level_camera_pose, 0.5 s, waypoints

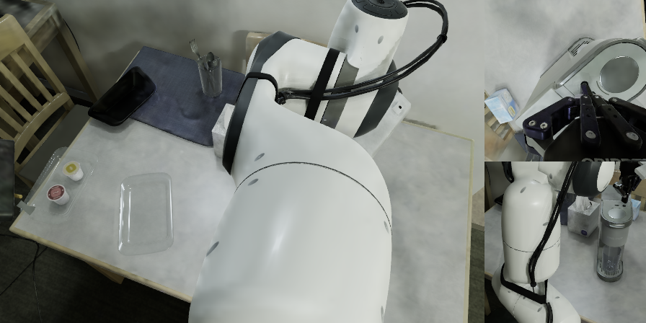R 149 614 386, -3 100 1, -66 -1 -75, 0. Camera 946, 0 86 51, 100 0 0
R537653347497600501434499425000

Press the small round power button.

R538655346500600500432500426000
